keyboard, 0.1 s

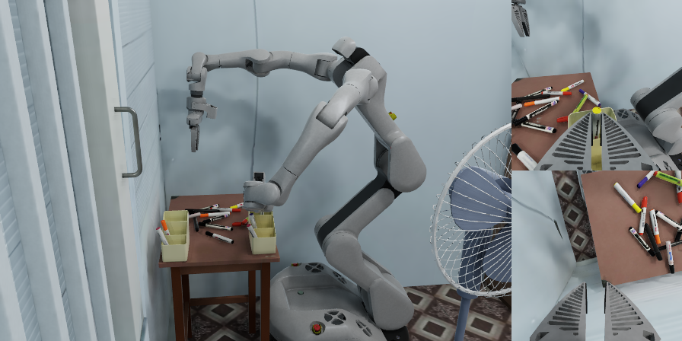R -281 642 2061, -8 100 -5, -10 -6 -99, 32. L 23 722 1599, 9 49 86, 99 0 -10, 14. Camera 870, 0 34 94, 100 0 0

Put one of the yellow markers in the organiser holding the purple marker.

L> r2 s1 z19
